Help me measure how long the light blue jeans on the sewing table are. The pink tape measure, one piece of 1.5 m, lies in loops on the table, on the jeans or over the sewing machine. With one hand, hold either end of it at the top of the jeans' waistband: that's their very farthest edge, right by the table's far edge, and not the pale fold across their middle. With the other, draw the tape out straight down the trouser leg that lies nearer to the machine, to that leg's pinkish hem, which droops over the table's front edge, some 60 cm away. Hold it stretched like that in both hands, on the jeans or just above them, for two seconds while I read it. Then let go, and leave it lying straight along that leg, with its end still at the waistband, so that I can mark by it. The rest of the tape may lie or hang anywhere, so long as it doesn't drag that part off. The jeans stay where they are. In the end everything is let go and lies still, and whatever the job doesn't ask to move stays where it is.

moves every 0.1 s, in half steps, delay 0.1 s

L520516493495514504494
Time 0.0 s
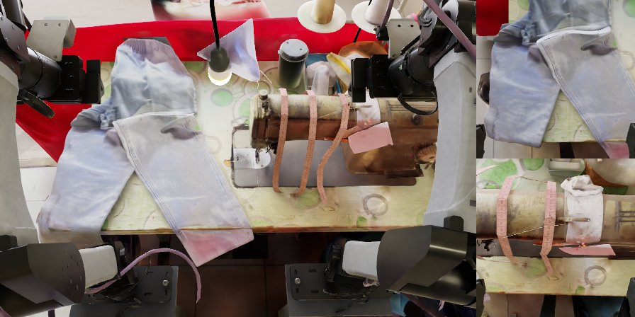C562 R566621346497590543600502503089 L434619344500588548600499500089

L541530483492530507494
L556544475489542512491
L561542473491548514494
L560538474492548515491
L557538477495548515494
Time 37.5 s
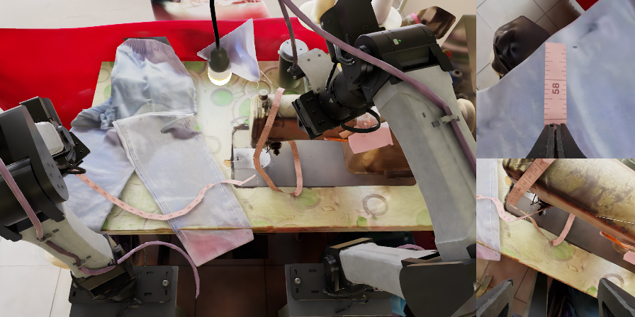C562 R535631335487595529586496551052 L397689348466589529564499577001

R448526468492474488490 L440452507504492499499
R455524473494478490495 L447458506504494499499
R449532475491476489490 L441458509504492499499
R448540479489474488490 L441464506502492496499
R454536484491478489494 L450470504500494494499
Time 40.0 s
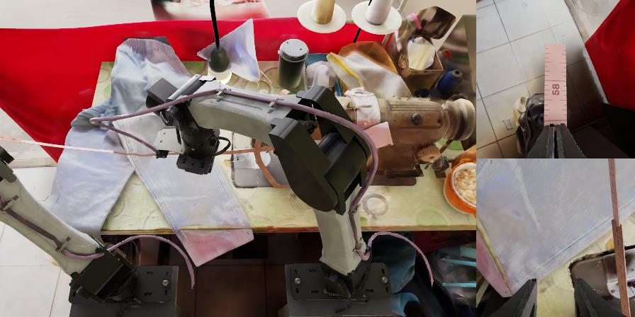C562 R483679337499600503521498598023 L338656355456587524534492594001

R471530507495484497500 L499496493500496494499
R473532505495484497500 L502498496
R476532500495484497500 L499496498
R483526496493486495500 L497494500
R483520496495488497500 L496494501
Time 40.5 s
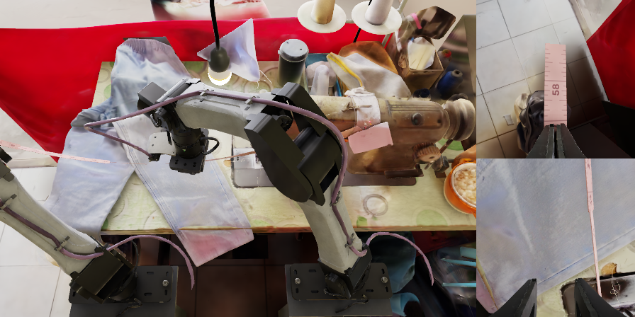C562 R479684340500600502514498599023 L338656354458588522533492594001

R486518496495490497500 L496494501
R489520494493490495500 L497496500
R489522494493492495500
R489522494493492495500
R495516491493494495500
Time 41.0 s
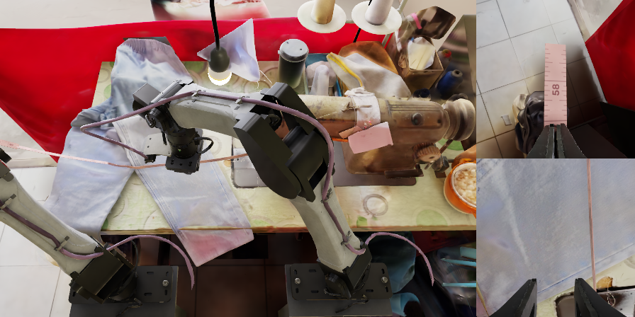C562 R476687342501600502511498599023 L338655354458588523532491594001

R498510489495494497500
R501508489495496497500
R502508487495496497500
R502508487495496497500
R502506487495496497500
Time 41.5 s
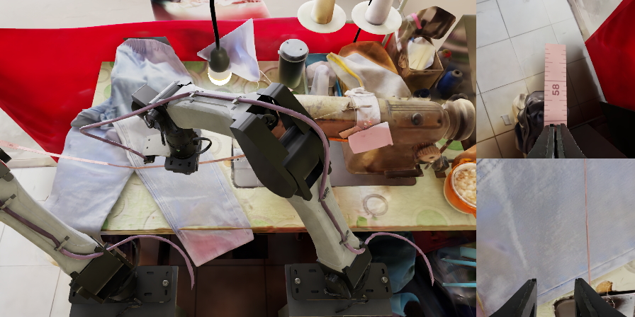C562 R476687342501600501510499599023 L338655354458588523532491594001

R502506487495496497500
R502506490495498497500
R503504495
R503502497
hold
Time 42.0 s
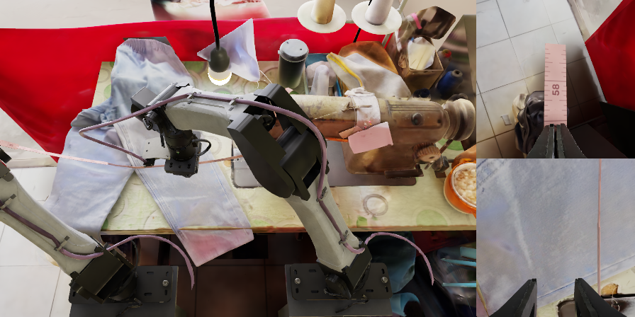C562 R476688340502600499508501600023 L338655354458588523532491594001

hold
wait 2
R500502518500496500500
R502506538500492500500
R501514547500490500500
R508520546500490500500
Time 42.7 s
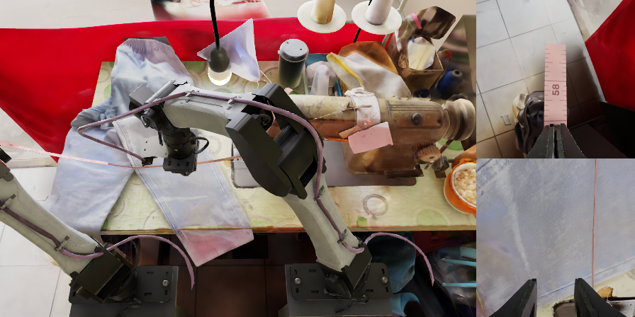C562 R474688342501600499505501600023 L338655354458588523532491594001

R513518531500492497500
R510520518
R505520512
R503524513
R503526513
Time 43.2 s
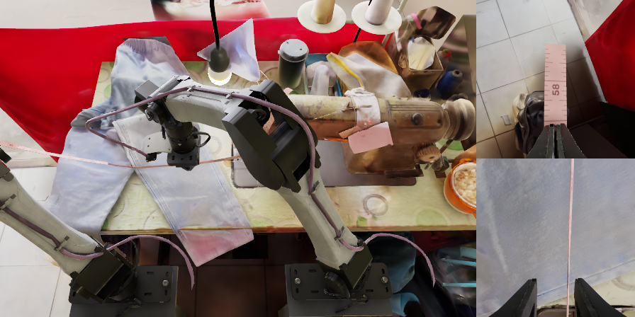C562 R475692346502600498501502600023 L338655354458588523532491594001

R503526513
R505526512
R506528510
R509526508
R511522506
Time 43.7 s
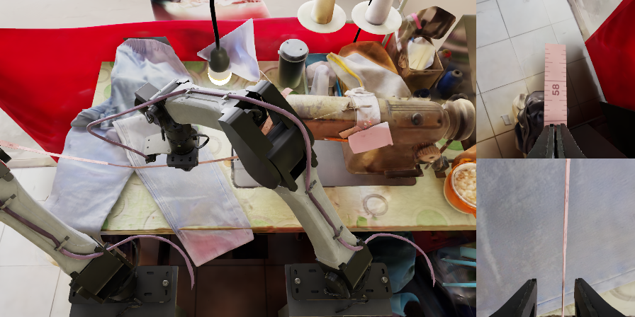C562 R474694347501600499500501600023 L338655354458588523532491594001

R512518505
R512516505
R512516505
R512516505
R512512505
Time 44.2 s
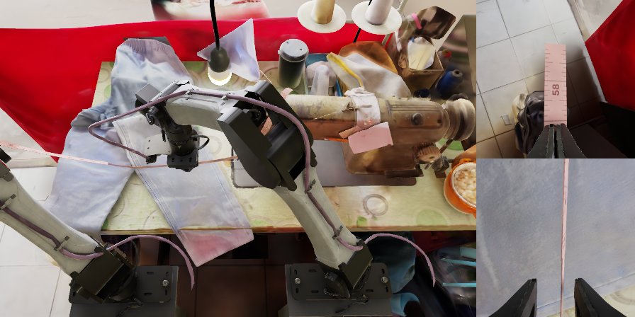C562 R475696348501600499501501600023 L338655354458588523532491594001

R508508503
R504502502
hold
hold
hold
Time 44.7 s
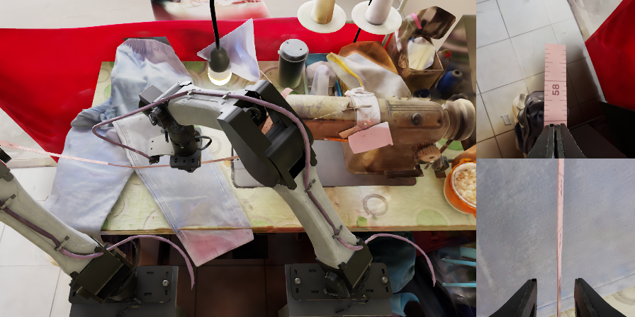C562 R476697348502600499501501600023 L338655354458588523532491594001

R500500500500500500491
R500498500500500500491
R500500500500500500495
hold
hold
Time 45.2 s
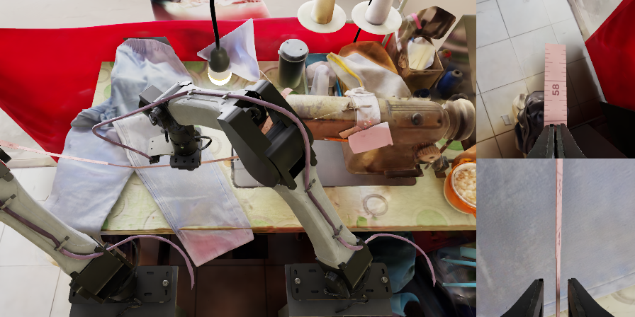C562 R476697348502600499501501600015 L338655354458588523532491594001

hold
R500500500500500500494
R500500500500500500494
hold
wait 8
R500500500500500500491
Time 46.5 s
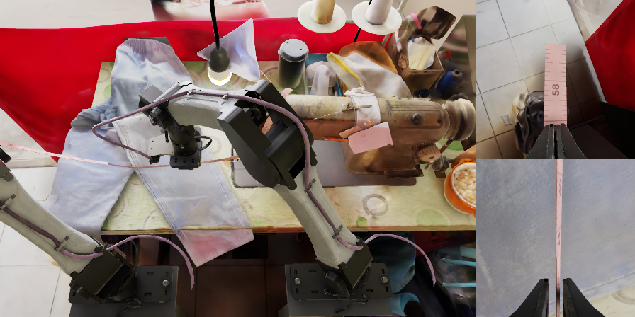C562 R476697348502600499501501600008 L338655354458588523532491594001

R500498500500500500491
R499500498
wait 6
R502482490 L518496506
R506466482 L537494513
R510448472 L554492519
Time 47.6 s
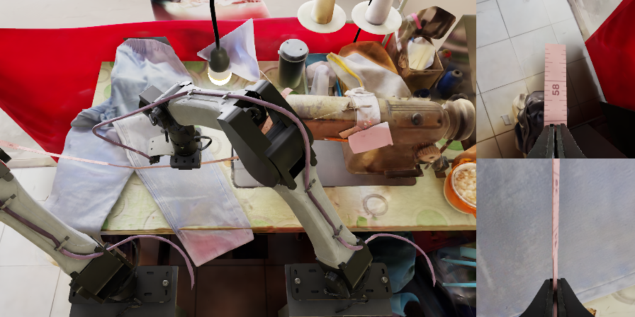C562 R476697347503600498501502600001 L338657354458588523532491594001

R511428467 L566480524
R511414458502508509499 L574458531505506506499
R513414451502516511499 L580446531509510508499
R518426450501520510499 L575448525509512508499
R518432447499524511499 L576454527509514508499
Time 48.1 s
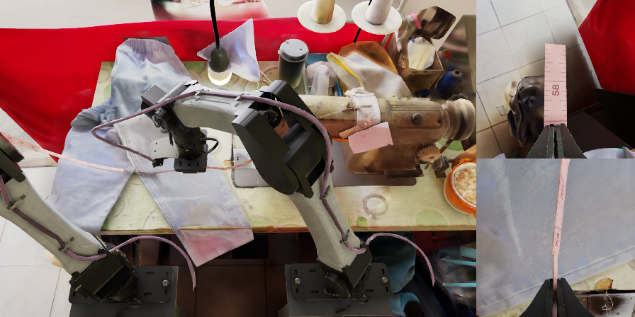C562 R481687340502600499506501600001 L353656360462589525538490592001

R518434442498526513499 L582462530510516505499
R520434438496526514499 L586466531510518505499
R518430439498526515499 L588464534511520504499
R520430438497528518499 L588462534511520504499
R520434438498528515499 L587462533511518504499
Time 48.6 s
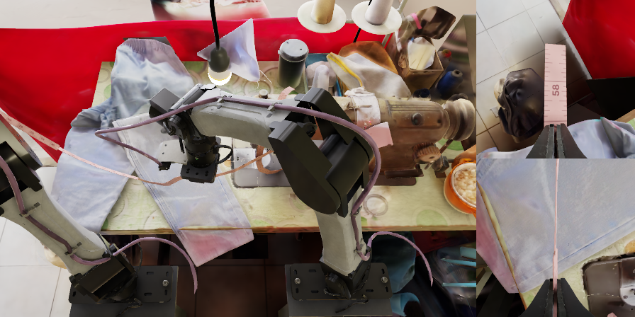C562 R487678330497600498519502598001 L369653366464588532549488586001

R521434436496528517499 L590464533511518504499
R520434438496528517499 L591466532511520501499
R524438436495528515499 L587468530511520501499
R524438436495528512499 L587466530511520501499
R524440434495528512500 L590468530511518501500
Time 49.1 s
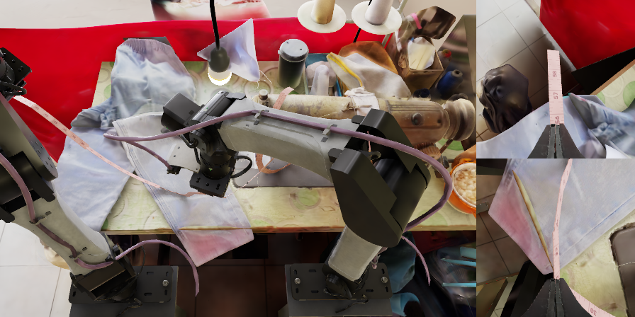C562 R493667319490599499534504594000 L385650372469586540560485578000

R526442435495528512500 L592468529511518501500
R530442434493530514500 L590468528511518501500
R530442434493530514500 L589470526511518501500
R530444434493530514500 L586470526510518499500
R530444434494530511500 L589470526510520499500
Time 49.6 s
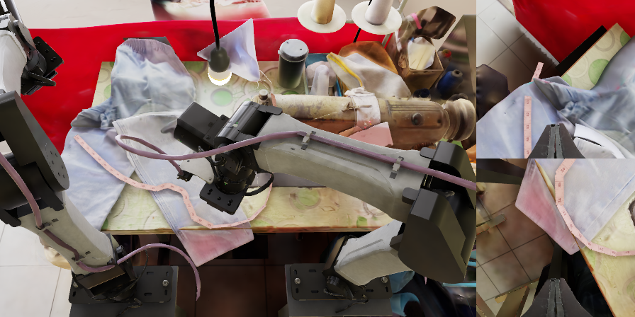C562 R498658308484599500546507588000 L401647379475585547569482570000

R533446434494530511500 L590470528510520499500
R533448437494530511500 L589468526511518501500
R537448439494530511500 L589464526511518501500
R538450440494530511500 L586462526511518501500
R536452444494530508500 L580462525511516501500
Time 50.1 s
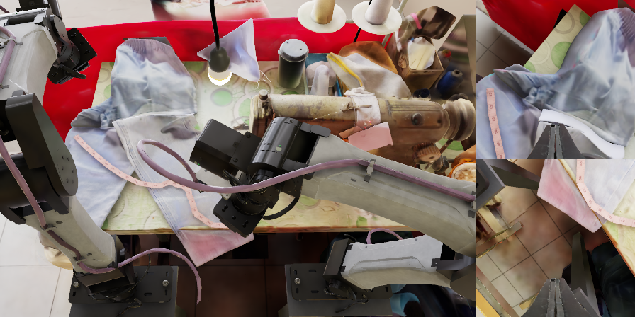C562 R504647295477597501558513580000 L420646385483584552579480557000

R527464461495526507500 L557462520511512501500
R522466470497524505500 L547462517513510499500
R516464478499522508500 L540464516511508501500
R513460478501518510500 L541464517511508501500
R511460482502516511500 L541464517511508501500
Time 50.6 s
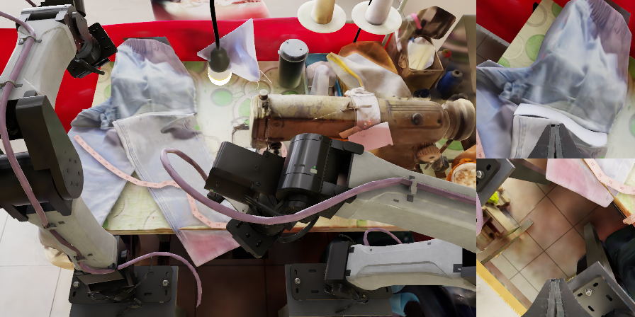C562 R509644287477597500566516573000 L430644388488583555584479551000

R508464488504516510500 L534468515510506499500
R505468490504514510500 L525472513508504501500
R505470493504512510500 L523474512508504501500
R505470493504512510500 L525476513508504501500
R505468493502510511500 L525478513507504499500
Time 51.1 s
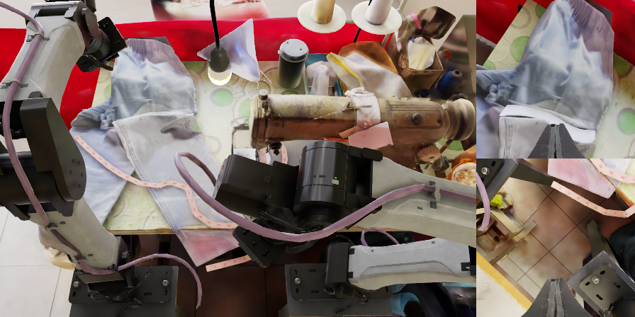C562 R511641284476597501570516569000 L434642390490582557585478547000

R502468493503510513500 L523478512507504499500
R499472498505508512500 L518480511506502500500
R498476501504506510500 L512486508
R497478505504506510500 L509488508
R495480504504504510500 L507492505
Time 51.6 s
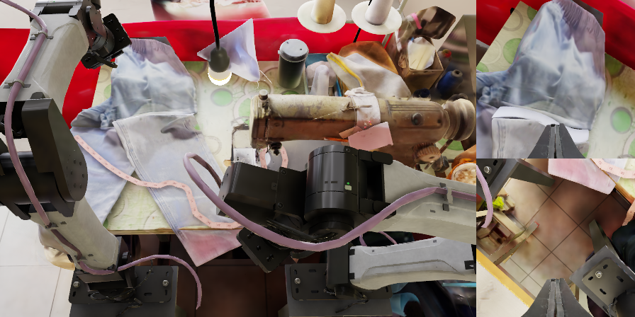C562 R512640282476597502572517568000 L436641391491580559586477545000

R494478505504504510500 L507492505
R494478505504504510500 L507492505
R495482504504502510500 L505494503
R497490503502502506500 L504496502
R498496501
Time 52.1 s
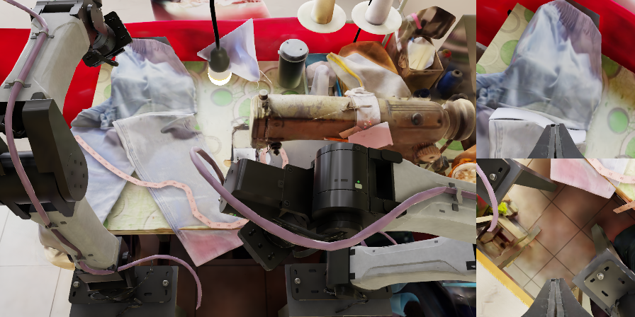C562 R512637283472596504572519567000 L437640392491580559586476545000

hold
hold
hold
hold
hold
